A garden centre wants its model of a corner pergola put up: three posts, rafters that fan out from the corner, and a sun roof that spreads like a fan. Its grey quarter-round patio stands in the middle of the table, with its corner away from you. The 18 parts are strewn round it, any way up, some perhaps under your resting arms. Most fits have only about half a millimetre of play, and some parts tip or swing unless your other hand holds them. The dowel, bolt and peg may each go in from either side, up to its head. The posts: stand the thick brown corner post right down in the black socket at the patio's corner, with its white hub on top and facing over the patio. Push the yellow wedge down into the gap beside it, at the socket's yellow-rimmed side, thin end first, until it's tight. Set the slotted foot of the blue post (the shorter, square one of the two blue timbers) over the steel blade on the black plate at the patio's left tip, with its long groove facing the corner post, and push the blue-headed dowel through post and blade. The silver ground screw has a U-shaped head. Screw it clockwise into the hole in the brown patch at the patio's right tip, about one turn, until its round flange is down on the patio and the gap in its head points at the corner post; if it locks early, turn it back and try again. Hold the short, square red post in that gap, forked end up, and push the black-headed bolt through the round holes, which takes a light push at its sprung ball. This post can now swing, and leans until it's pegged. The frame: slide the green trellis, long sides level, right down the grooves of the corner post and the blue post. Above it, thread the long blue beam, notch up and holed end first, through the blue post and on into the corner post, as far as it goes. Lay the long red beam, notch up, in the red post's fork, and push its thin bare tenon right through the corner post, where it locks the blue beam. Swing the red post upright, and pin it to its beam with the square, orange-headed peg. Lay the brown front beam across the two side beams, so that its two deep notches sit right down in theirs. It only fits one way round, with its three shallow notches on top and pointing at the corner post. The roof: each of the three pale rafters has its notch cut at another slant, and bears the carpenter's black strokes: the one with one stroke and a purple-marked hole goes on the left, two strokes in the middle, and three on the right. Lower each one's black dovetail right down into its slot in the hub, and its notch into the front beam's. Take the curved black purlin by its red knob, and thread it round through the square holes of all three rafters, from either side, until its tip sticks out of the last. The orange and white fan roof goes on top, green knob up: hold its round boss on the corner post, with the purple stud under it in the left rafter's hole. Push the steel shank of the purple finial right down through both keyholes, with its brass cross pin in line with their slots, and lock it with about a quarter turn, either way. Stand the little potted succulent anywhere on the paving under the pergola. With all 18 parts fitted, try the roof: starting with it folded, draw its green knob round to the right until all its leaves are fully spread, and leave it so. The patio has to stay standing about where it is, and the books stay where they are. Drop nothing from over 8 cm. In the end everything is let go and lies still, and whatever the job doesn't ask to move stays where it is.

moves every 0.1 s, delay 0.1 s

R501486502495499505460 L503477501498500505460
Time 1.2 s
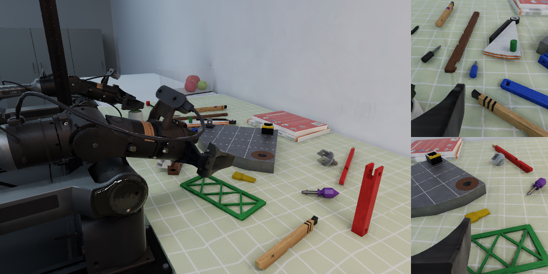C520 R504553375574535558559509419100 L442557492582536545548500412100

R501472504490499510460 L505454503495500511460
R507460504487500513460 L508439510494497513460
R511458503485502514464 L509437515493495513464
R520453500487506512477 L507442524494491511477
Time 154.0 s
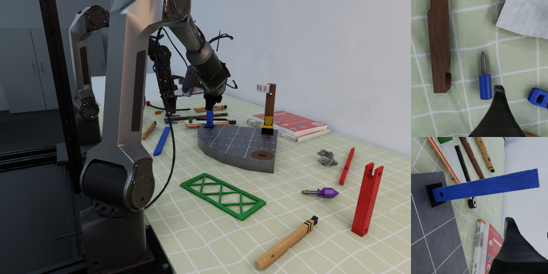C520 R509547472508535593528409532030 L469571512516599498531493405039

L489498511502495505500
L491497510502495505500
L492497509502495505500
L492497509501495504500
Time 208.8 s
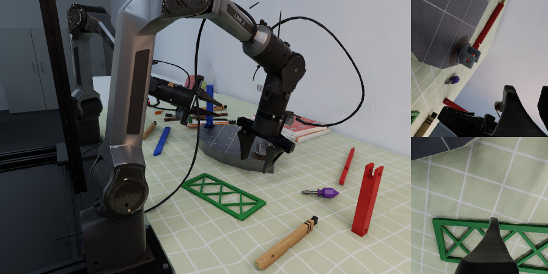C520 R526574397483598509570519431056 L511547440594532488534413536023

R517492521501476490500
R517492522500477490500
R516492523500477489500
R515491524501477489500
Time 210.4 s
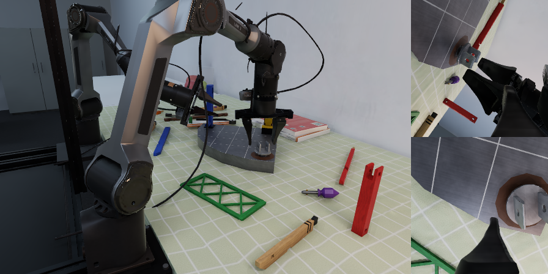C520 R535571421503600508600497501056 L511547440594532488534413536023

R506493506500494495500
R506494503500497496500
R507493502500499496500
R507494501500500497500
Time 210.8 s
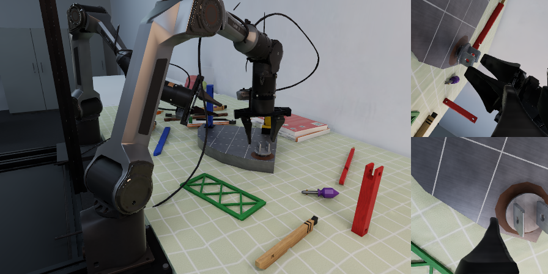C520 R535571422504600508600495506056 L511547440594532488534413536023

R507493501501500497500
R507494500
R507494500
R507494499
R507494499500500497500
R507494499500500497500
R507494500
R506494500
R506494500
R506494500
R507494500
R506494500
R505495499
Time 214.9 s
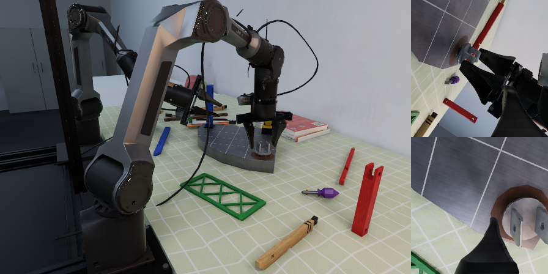C520 R537574422504600506599495511056 L511547440594532488534413536023

R500504500
hold
hold
hold
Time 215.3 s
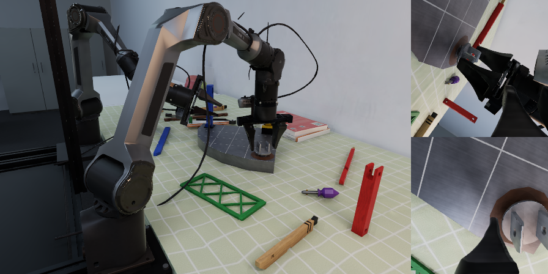C520 R537576423504600505599496512056 L511547440594532488534413536023

R500500500499499500495
R500500500499499500495
R500500499499499500493
R499500498499500501493
R499500498499500501493
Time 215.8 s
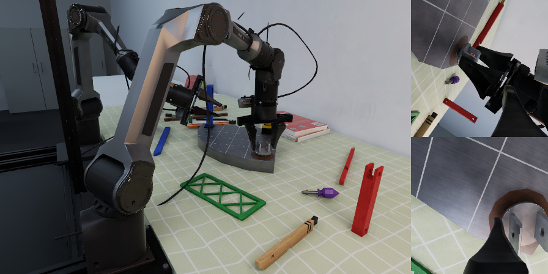C520 R537576423504600505599495513048 L511547440594532488534413536023

R499500498499500501493
R500500499500500500493
R500501499500500500493
R500501499500500500493
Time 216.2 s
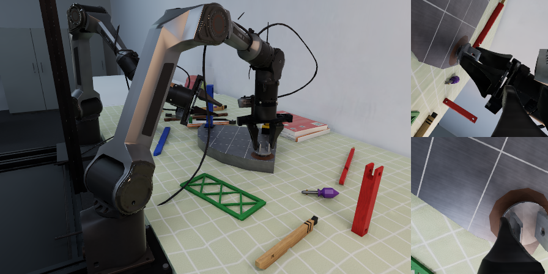C520 R537576423504600505599496513038 L511547440594532488534413536023

R500500499500500500493
R499500498500500501493
R499500499500500501493
R500501499500500500493
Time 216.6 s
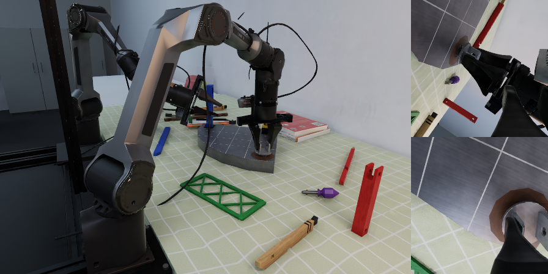C520 R537576423504600505599496513029 L511547440594532488534413536023

R500500498500501500495
R500500498500501500495
R500501499500501501507
hold
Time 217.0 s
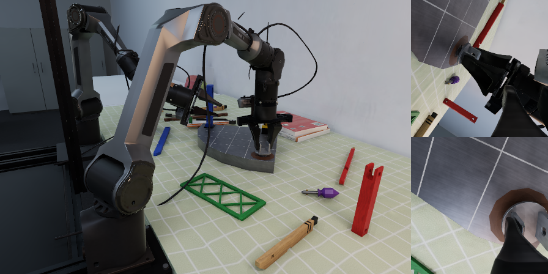C520 R537576423504600505599496513029 L511547440594532488534413536023

hold
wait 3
R500500499501522501500
R500501498502543503500
R500501498503560504500
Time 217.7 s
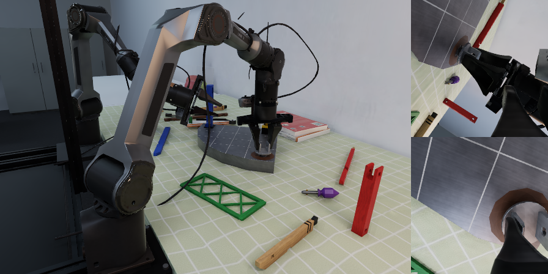C520 R537576423504600505600496503029 L511547440594532488534413536023

R500502499503565504500
R499502499503566504500
R498502499503566504500
R498502499503566504500
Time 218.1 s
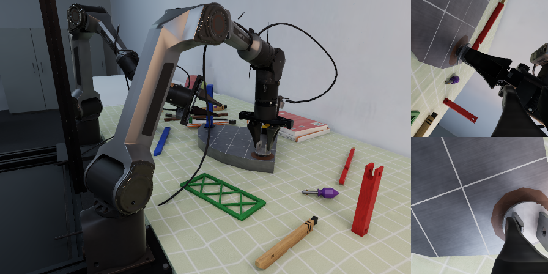C520 R537575425503600504577501436028 L511547440594532488534413536023

R498503500503566504500
R498503500503565504500
R497503501504565504500
R497502502504565504500
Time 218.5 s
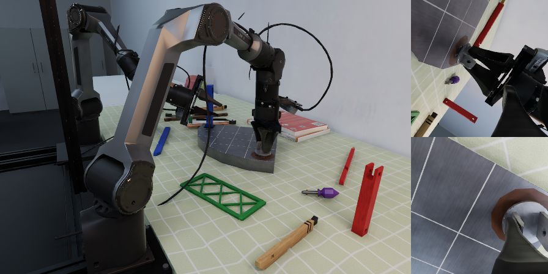C520 R539576426503600504513504401028 L511547440594532488534413536023

R497502502504566504500
R497502503504566503500
R497503503504566503500
R497502504503544502500
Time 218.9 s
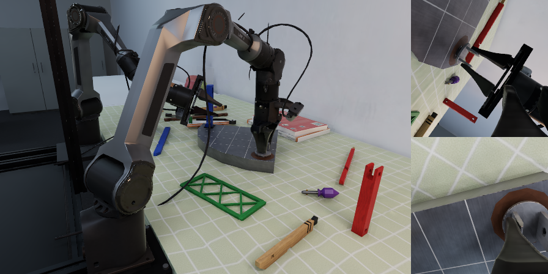C520 R541576425503600504442505419029 L511547440594532488534413536023

R498502504502523501500
R498501504501507500500
R498501504
R498501505
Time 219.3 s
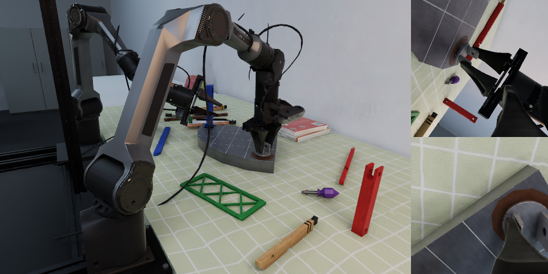C520 R541576425503600503421504439029 L511547440594532488534413536023

R498501505
R498501504
R498501504
R498501505
R498501505
R498501505
R498501504
R498501504
R499501504
R499501503
R499501503
R499501503
R499501503
R499501503
R499501503
R499501503
R500501503
R500501503
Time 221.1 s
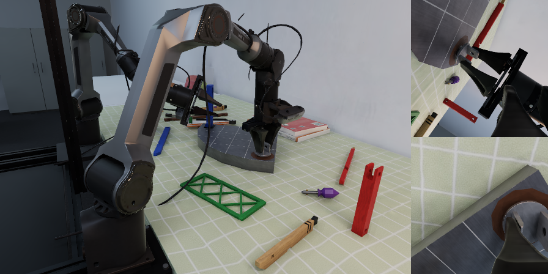C520 R541576425503600503420504440029 L511547440594532488534413536023

R500500503
R500501502
R500501502
R500500502
R500500502
R500501502
R500501502501500500532
R500501502501500500532
R500500500500500500519
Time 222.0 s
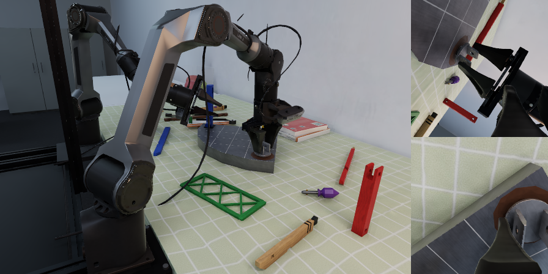C520 R541576426504600504421505439049 L511547440594532488534413536023

R500499497
R501499496
R501499496
R501499495
R501498495
R501498495
R501498495
R501498495
R501498495
R501499496
R502499496
R502499497
R502499497498478499500
R502498497497455497500
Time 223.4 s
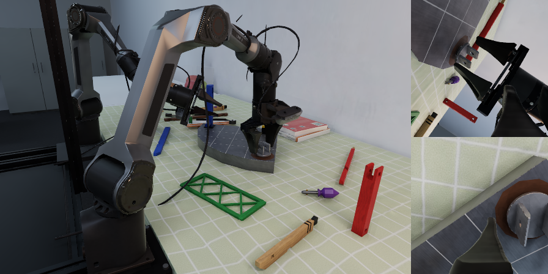C520 R540577427503600505422506437059 L511547440594532488534413536023

R501499497496438496500
R501499497496432496500
R501499496496431496500
R502498497497431496500
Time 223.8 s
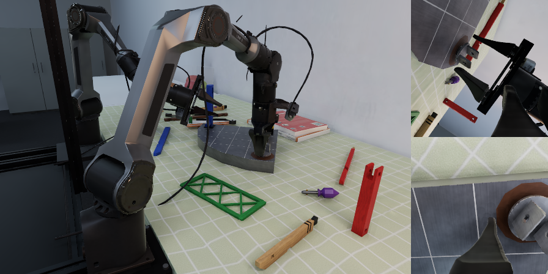C520 R539577427503600504476504403059 L511547440594532488534413536023

R501497498497431496500
R501497499497430496500
R501497500498430496500
R501497499498430496500
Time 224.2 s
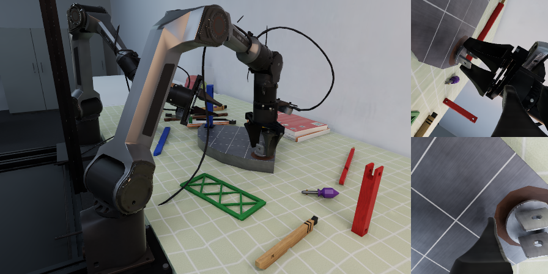C520 R537577425503600503552501415059 L511547440594532488534413536023

R501497499498431496500
R501497499497431496500
R501497500497431496500
R501497499497431496500
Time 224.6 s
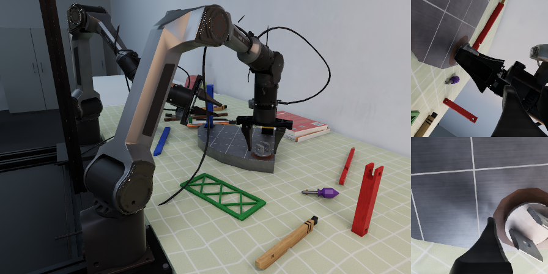C520 R536578423503600503597498477059 L511547440594532488534413536023

R501496500497431496500
R501496500498431496500
R501497500498453498500
R501497499499475499500
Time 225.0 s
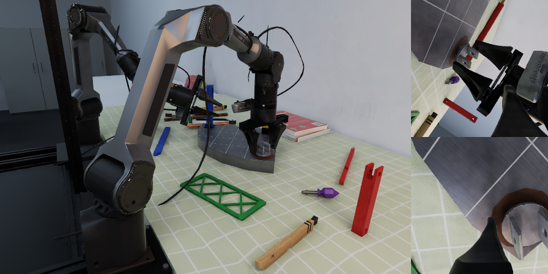C520 R538577422504600503586495551059 L511547440594532488534413536023

R501497499500493500500
R500498499
R500498499
R500498499
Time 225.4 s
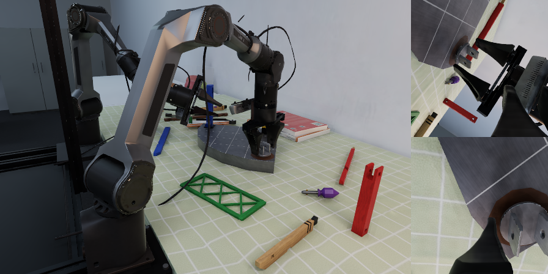C520 R538577421504600504578494562059 L511547440594532488534413536023

R500498499
R500498499
R500498499
R500498499
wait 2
R501498501
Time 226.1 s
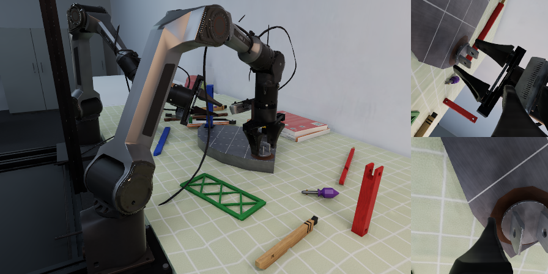C520 R538577421504600503578495562059 L511547440594532488534413536023

hold
hold
R500499500500501500500
R500499500500503501500
